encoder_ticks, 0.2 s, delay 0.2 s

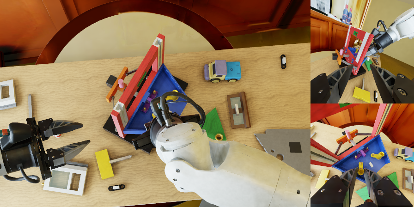R joints -78 -62 28 -102 69 32 -57, 332 -23 170, 49 13 -86, 26 -96 0, 16. L joints 80 -44 -44 -59 -51 -20 -67, 314 151 213, 20 -95 -22, -90 -27 35, 43. Camera 110 14 1064, 29 -4 -96, -12 -99 0
1161,1342,2364,889,2827,2417,1399,16,2954,1547,1545,1373,1473,1824,1290,43

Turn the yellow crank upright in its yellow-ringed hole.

1161,1339,2359,906,2819,2408,1411,0,2954,1547,1545,1373,1473,1824,1290,43
